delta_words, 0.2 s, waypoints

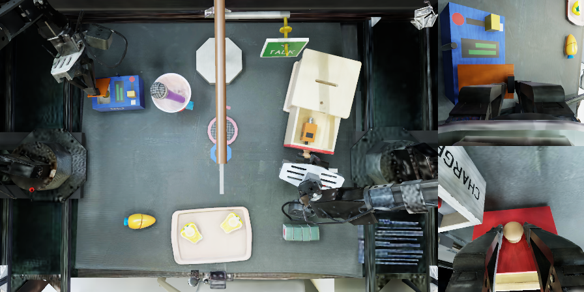R 236 808 1, 11 90 42, -97 0 26, 22. L -321 744 173, 27 75 -61, 5 -64 -77, 8. Camera 861, 0 100 4, 100 0 0

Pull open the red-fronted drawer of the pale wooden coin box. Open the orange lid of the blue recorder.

R left 2 near 3 tipaway 0 close 6 L up 4 away 9 tipnear 4 ccw 1 tipright 1 close 7
